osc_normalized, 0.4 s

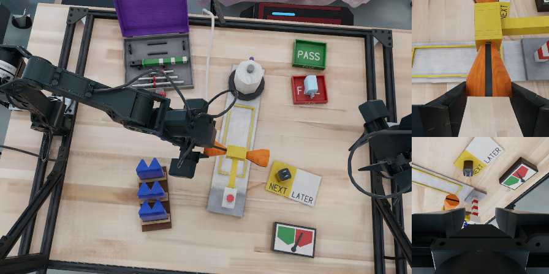R -81 -287 241, -24 52 -82, -91 -42 0, 41. L -54 39 120, -5 -58 -82, -99 12 -2, 42. Camera -258 27 964, 26 2 -97, 8 -100 0

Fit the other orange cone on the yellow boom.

[0.000, 0.000, 0.000, 0.000, 0.000, 0.000, -0.05, -0.001, -0.036, 0.002, 0.000, 0.000, 0.000, 1.00]
